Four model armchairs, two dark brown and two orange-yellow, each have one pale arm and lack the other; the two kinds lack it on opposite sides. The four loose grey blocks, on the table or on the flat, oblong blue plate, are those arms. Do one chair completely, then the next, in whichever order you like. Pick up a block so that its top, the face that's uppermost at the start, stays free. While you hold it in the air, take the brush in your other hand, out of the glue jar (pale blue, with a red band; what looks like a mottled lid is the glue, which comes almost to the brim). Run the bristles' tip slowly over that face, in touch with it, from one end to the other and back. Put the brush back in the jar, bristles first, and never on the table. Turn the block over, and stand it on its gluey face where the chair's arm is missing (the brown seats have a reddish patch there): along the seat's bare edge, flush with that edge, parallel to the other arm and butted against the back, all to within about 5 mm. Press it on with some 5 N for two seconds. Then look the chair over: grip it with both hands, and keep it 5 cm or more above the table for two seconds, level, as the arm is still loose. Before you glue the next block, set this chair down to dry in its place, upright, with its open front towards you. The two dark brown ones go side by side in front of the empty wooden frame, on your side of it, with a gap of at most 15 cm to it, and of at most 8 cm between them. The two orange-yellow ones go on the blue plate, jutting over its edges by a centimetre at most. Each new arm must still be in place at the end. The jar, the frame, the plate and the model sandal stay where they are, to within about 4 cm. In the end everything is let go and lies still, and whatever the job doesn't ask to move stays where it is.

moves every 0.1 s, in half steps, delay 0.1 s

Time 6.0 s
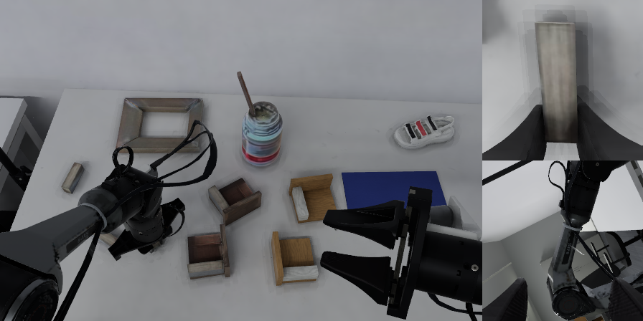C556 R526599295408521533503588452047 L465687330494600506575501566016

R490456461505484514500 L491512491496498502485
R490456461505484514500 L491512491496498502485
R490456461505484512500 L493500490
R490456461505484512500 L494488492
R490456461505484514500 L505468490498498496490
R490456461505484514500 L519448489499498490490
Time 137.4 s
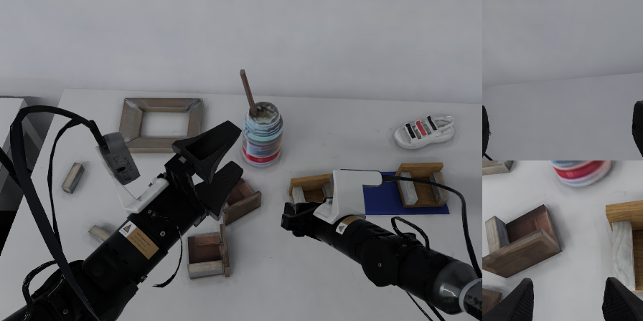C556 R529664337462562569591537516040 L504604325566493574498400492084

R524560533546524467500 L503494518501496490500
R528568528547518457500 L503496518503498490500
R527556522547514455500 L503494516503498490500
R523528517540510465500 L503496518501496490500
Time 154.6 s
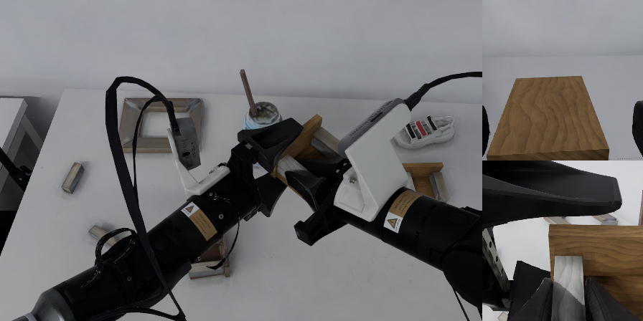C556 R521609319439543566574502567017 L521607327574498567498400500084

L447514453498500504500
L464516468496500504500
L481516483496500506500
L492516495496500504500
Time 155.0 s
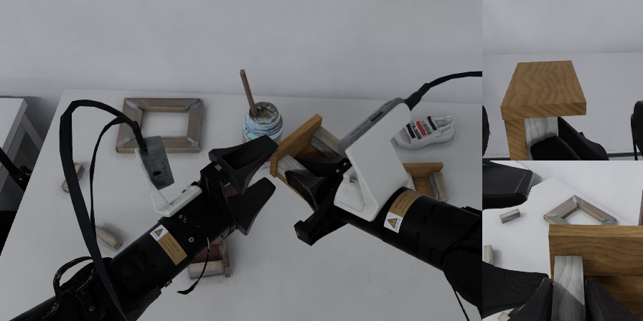C556 R521609319439543566574502567017 L514607321574497567497400499084

L496516498
L496516498
L498514498
L498514498
L496514498
L496514498
L496514498
L498514498
L498514498
L496514498
L496514498
L498514498
L498514498
L496514498
L496514498
L496514498
L498514498
L498516498
L496516498
L498514498
L498514498
L498514498
R500508508 L496524506499498514460
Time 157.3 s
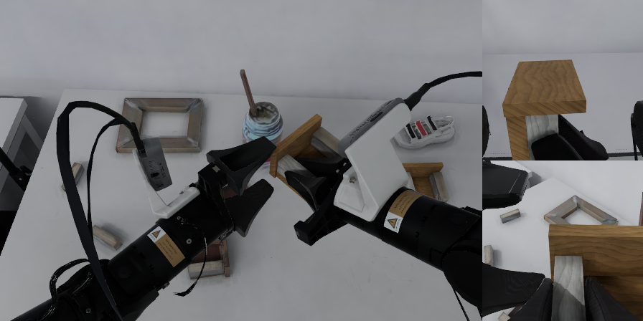C556 R521609319439543566574502567017 L514607321574498567497400499084

R501516518500502500490 L497534512501496524460
R502532538502508500490 L495558522507494546470
R505546554502512500490 L494574532514494561490
R513568573502518500490 L490598541517496581500
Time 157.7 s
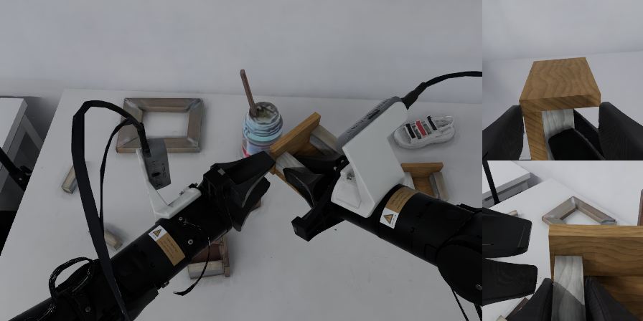C556 R521612323440543568575502566017 L513613323572508569514401496041

R519580585502522500490 L487616545520500597500
R532590592502524500490 L478624539519506605500
R540592594504526500490 L472626532517514607500
R551594587504528500490 L467616522514518601500
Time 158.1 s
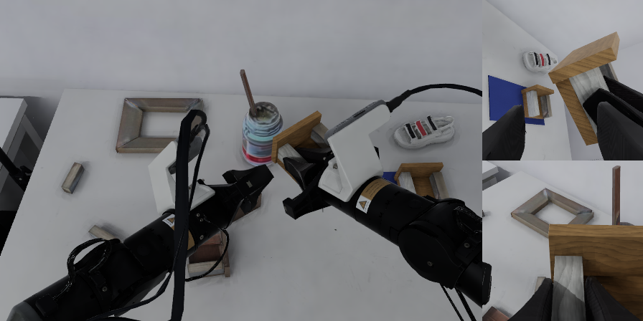C556 R523624335448544573582502557017 L511627328565533569556418486041

R540560556504520500490 L471586512507518574500
R543558553506522500490 L466586508502524572500
R553560553506524500490 L462594500499534578500
R549548541506522498490 L472576496496528560500
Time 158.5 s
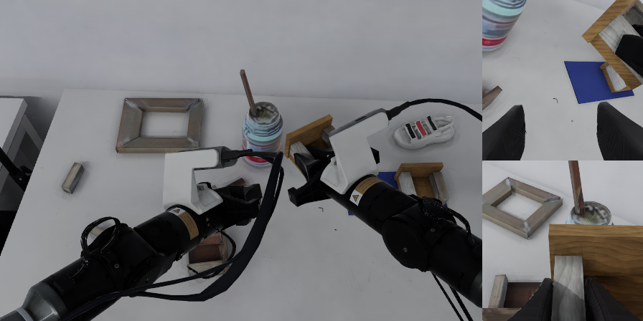C556 R530639347457543579588502547017 L505642331552557563585455471041

R561560542504526496490 L467582488494534564500
R573568542504530496490 L461586480492544569500
R587584545504534496490 L452598473489556581500
R599590538502536498490 L447600459483568581500
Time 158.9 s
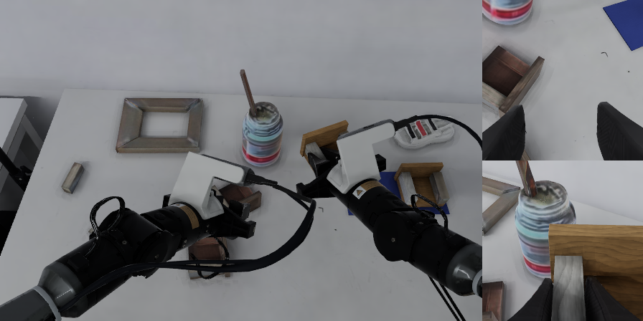C556 R539651354471544585595500533017 L500653330542574552585488449041

R604588532502538498490 L447596451477574578500
R606578522502538500490 L444586441472582570500
R605572514504538500490 L446580433466584562500
R594558504504534500490 L450566429463580550500
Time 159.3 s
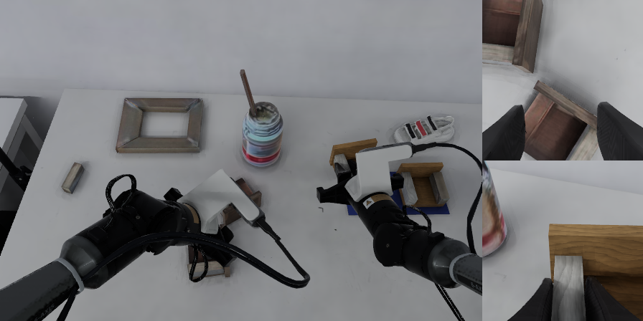C556 R553665358487545588599499515017 L494664327529589534561510421041

R582546499504530500490 L453556427463574542500
R560528494504520500490 L462540434466556530500
R544516493504514500490 L468530442469540520500
R528502494502508500490 L475522451475520514500
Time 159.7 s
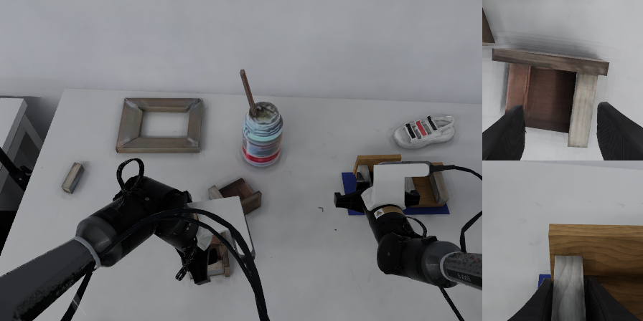C556 R564675359501545589600499499017 L489670322520597514521510403041

R518496495 L479516455477508509500
R514492495 L483514459478502507500
R512492493 L483514459478500507500
R510492493 L481514459478498507500
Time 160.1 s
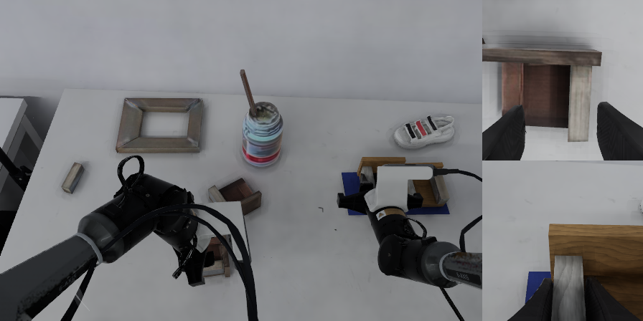C556 R565675359503545589600500497017 L489670321520597513517510402041

R510492493 L481514457478498507500
R510492493 L483514457478498507500
R510492493 L483514457478498507500
R510492495 L483514457478498507500
R508492496 L481514459478498507500
R506488498 L481514459478498507500
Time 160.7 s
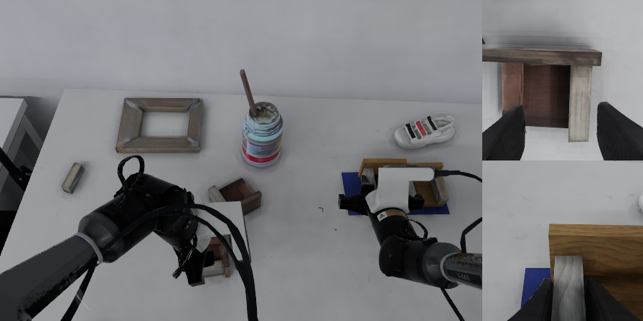C556 R566676358503546589600499497017 L489670321519597512517509402041

R504488498 L484512461480498507500
R504488500 L484512465482498507500
R502490500 L486512465482498505500
R502490500 L486512465482498505500
R502490500 L486512465482500507500
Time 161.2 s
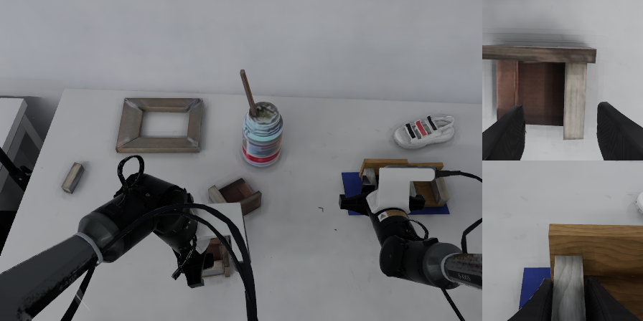C556 R566676358503546589600499497017 L489670321519597511517508402041

R502490500 L484512465482500507500
R502490500 L484512467482500507500
R502490500 L484512467482500507500
R502492500 L484512467482500507500
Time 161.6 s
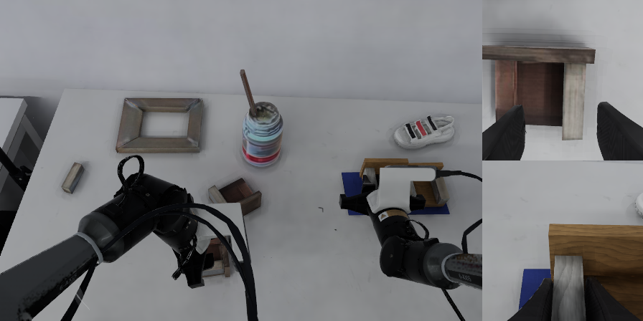C556 R566675358504545589600499496017 L489671320519598511517507402041

R500496500 L484510467484498505500
L486510467484498505500
L488508471486500505500
L488508471486500505500
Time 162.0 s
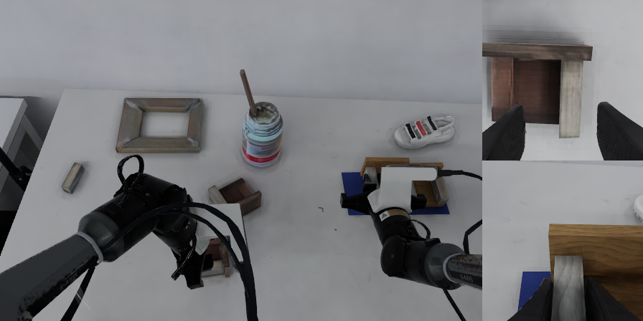C556 R567675358504545589600500496017 L488671320519598509517506402041

L488508471486500505500
L488508473486500505500
L488508473488500505500
L488508473488500505500
R494504500502498500490 L488508475488500505500
R490510499502496502490 L488508475488500505500
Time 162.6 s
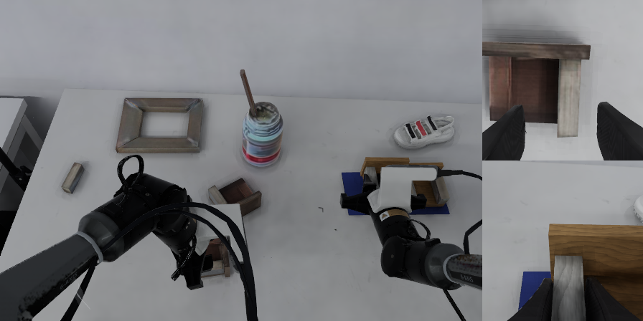C556 R567674358503544590600499497017 L488671320518598509517506402041

R482522501502494504490 L488508475488500505500
R474536502502492506490 L488508473488500505500
R472542502502492506490 L488508475488500505500
R472542500500492506490 L491508477490500505500
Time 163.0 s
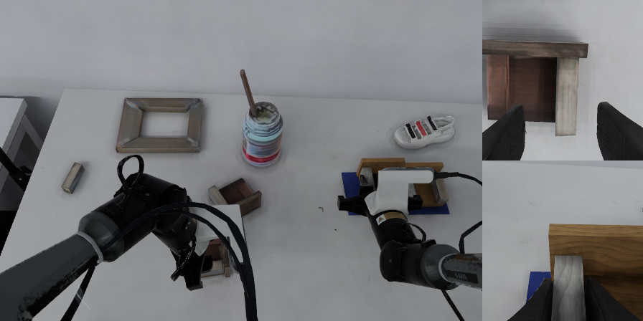C556 R565677359500542591600501499017 L488671319518598508517505402041

R480536499500494504490 L491506479490500503500
R486532497 L491506479490500503500
R492524497 L491506481490500505500
R494520496 L491508481490500505500
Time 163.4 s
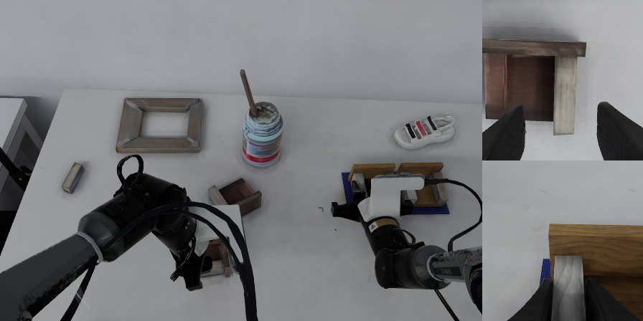C556 R562682359497542591600502502017 L488671319518598508517504402041

R496514498 L493506480492500502500
R496510498 L493506480492500502500
R496510498498500502520 L493506482492500504500
R496510498498502502520 L493506482492500502500
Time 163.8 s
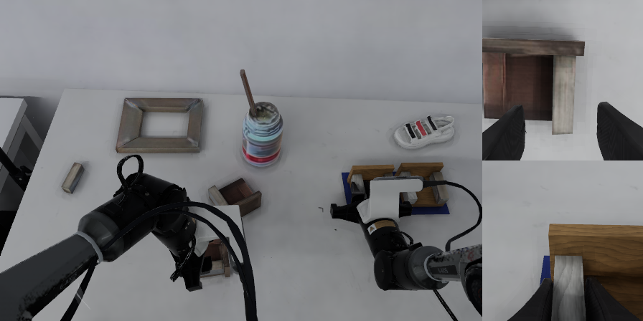C556 R562682359496541591600502503021 L488671319518598507517504402041

R496510496498502500515 L491506483492500502500
R496512496 L491506483492500504500
R498514496 L493506482492500502500
R500514496 L493506482492500502500
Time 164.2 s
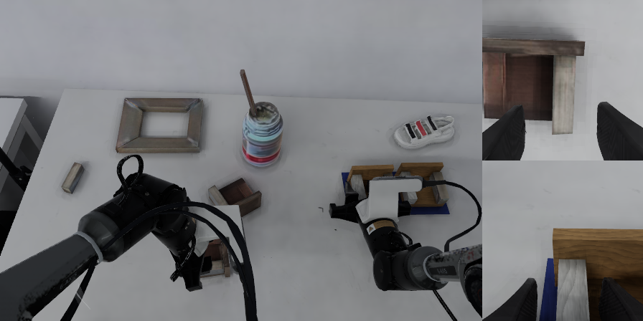C556 R562682359496540592600503503036 L488671319518598507517504402041

R502514498 L493506482492500504500
R500514496 L493506482492500502500
R500512498 L493506482492500502500
R502502494 L491506483492500504500
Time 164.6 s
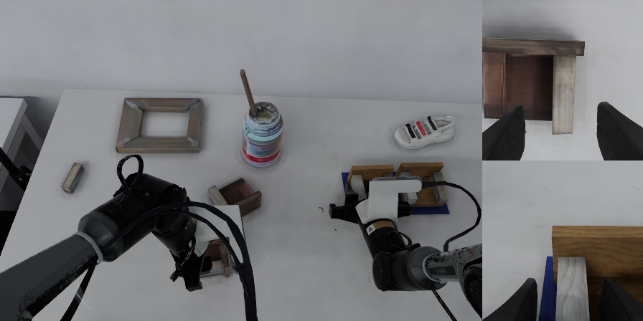C556 R562682359496540591600503503036 L488671319518598507517504402041

R503494492 L493506480492500504500
R499474484496502502500 L493506482492500502500
R497456478496500506500 L491506483492500502500
R480428469501498520500 L491506483492500502500
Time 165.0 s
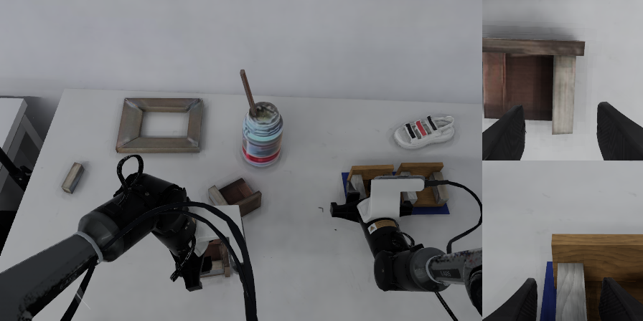C556 R561677358496539592600504502036 L488671319518598507517504402041

R466410462506496534500 L493506482492500502500
R447388453514492557500 L493506482492500504500
R435376446519488573500 L493506482492500504500
R426372434515482583511 L493506482492500502500
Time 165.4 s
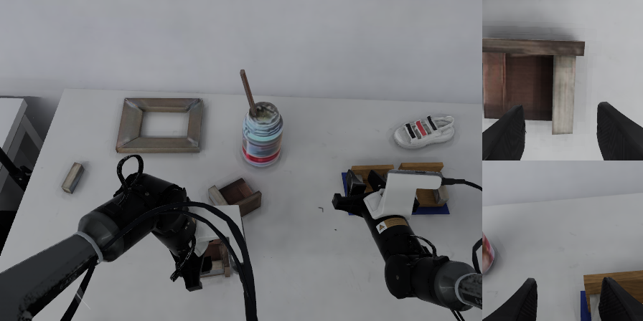C556 R555658352485528595595530506036 L488671319518598507517504402041

R427368426514478589511 L491506483492500502500
R431372416510472590505 L491506483492500504500
R436378408506466590500 L493506482492500504500
R446386399501460588500 L493506482492500502500
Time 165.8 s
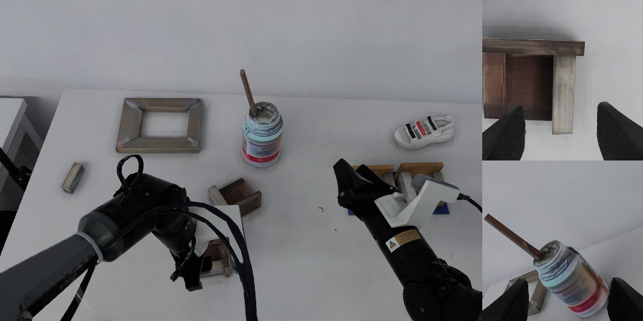C556 R544634339464506593567571521046 L488671319518598507517504402041

R451392393497458588500 L491506483492500502500
R459402384493452585500 L491506483492500504500
R465410380489448583500 L493506482492500502500
R474420377485444579500 L493506482492500502500
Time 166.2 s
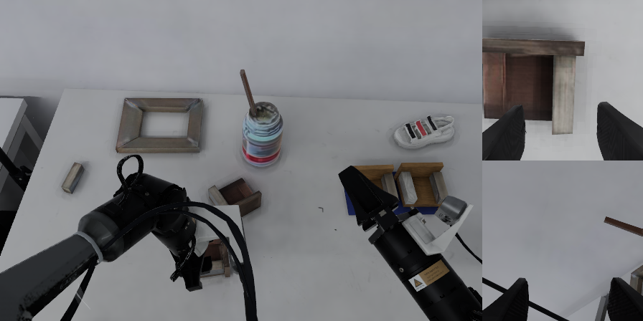C556 R538613319446482582517593532046 L488671319518598507517504402041

R482428375481440575500 L491506483492500504500
R489444386480442563500 L493506482492500504500
R494460400479444553500 L493506482492500502500
R494482432480458537500 L491506483492500502500
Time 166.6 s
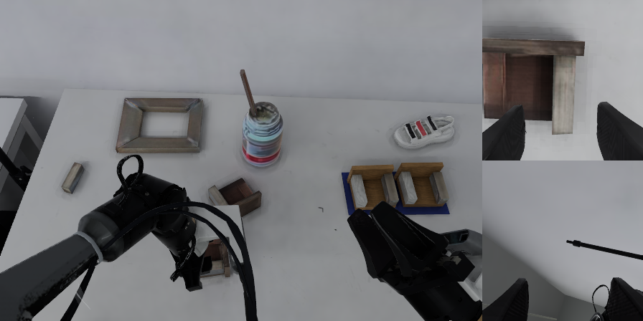C556 R538598298434460563469591526046 L488671319518598507517504402041

R493498456481470523500 L491506483492500504500
R491512489485484509500 L493506482492500502500
R491520509486494501500 L493506480492500502500
R487526521488498497500 L491506483492500504500
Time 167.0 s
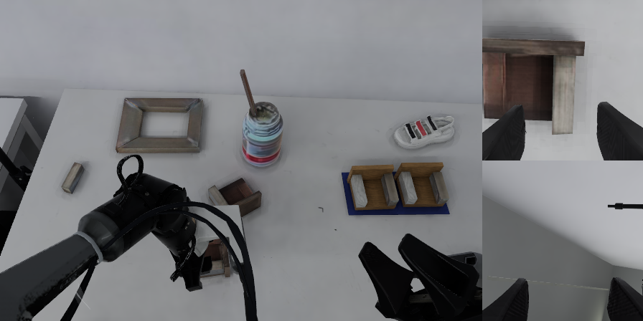C556 R539594289431453555454587518046 L488671319518598507517504402041

R490528525488502495500 L493506482492500504500
R490528527488502495500 L493506482492500502500
R488530529486502495500 L491506483492500502500
R490530529486502495500 L491506483492500504500
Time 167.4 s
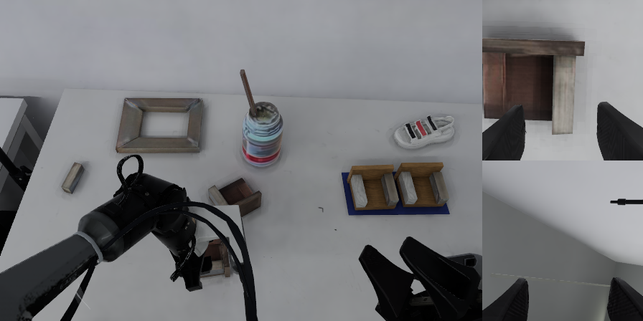C556 R539594289431452554454587518046 L488671319518598507517504402041

R490530529488504495500 L493506480492500504500
R490528529488504495500 L493506482492500502500
R488528529488504493500 L491506483492498502500
R488528529488504493500 L491506483492500502500
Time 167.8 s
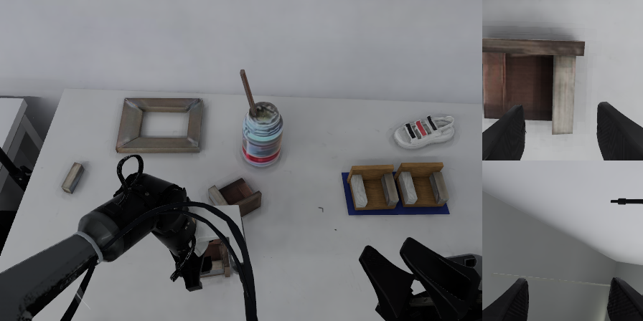C556 R539594289431452554454587518046 L488671319518598507517504402041

R488528529488504493500 L493506482492500504500
R488528529488504493500 L493506482492500504500
R488528531488504493500 L493506482492500502500
R488530531486504493500 L491506483492500502500
R492524525488504495500 L491506483492500504500
R492524525490502495500 L493506482492500504500
R492522525490504495500 L493506482492500502500
R491520523490502495500 L491506483492500502500
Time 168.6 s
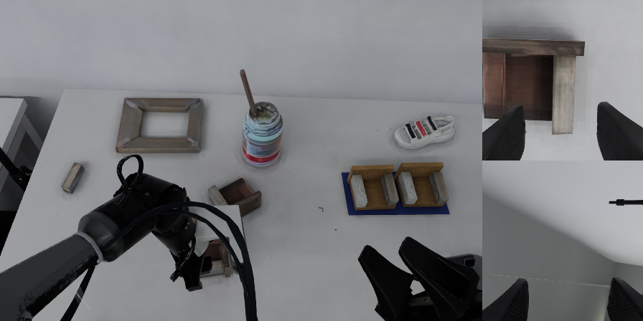C556 R539594289431453555454587517046 L488671319518598507517504402041

R491520521490502495500 L491506483492500504500
R489520521490502495500 L493506482492500504500
R489522523490502497500 L493506482492500502500
R489520521492502495500 L491506483492500502500
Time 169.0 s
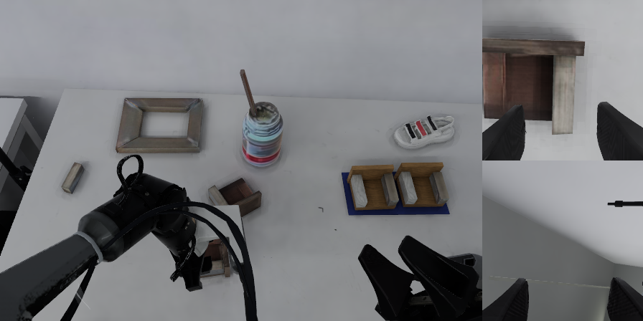C556 R539595289431453555454587517046 L488671319518598507517504402041

R491518521492502497500 L491506483492500502500
R491518521492502497500 L493506482492500504500
R491518521492502497500 L493506482492500504500
R491518521492502497500 L493518480490502505500
R491518521492502497500 L493530480490504507500
R495514516494502496500 L495550478489508509500
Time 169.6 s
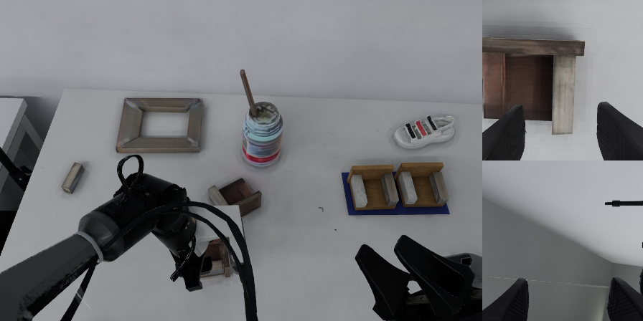C556 R538596290430455556455588515046 L488672319517598506517503402041

R499506510 L497564478489510509500
R500502506 L499566480488510507500
R500502504 L501560480490508505500
L501546480492504504500
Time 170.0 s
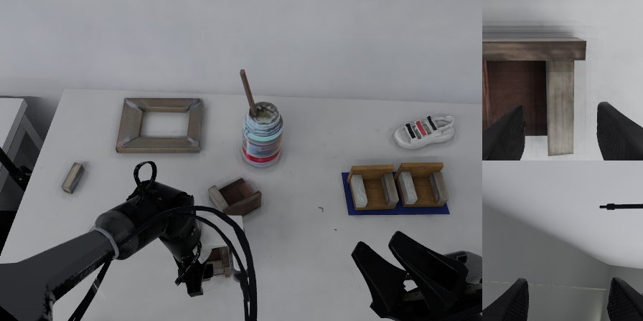C556 R538597291431456557456588515046 L488681318515599503513501401041

L501534480494502502500
L497522480494502502500
L495514480492502502500
L495510478492502502460
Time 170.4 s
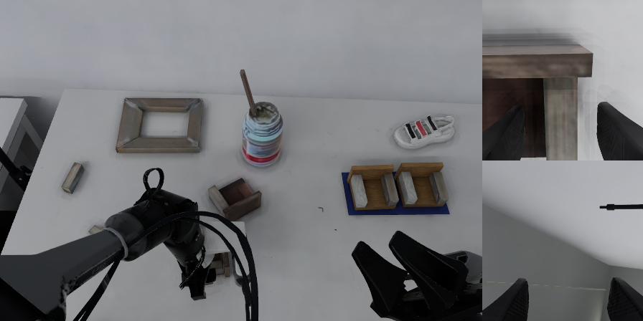C556 R538597291431456557456588515046 L489684318515599504513502401041

L495508478492502504460
L495506478492500504474
L493506478492500504486
L493506478492502504486
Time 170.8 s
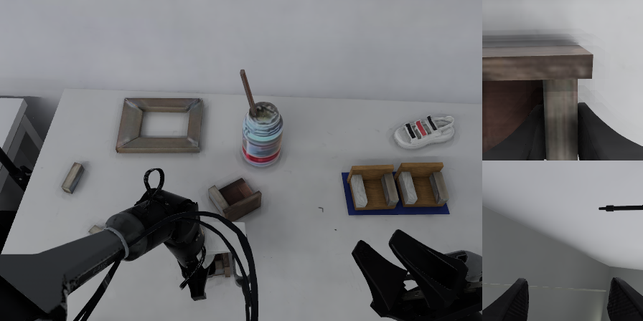C556 R538597292431456558456589514046 L489685318515599503512501401016

L493506478492502504486
L493496480492502504490
L493484482494502504490
L493468484494498504490
L493454488494492502490
L494444494496476502490
L492444498498460502490
